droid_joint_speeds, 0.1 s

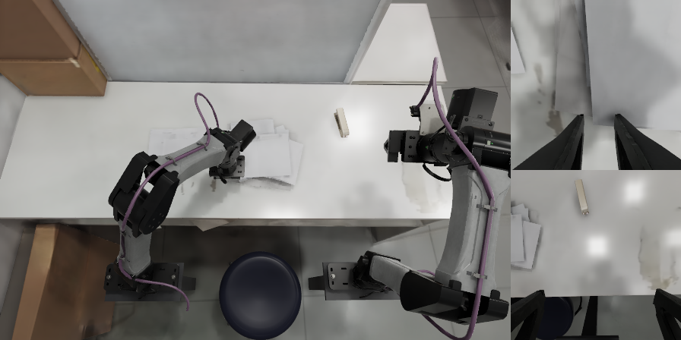R joints -14 75 90 -79 -6 -11, 276 -356 310, 44 0 -90, -2 -100 -2, 90. L joints -38 119 80 -50 -3 -37, 307 78 36, 5 1 -100, -1 -100 -2, 26. Camera -28 8 952, 36 -2 -93, -1 -100 1

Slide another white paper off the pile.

[0.00, 0.00, 0.00, 0.00, 0.00, 0.00, 0.00, 0.00, 0.00, 0.02, -0.03, 0.00, 0.00, 0.71]
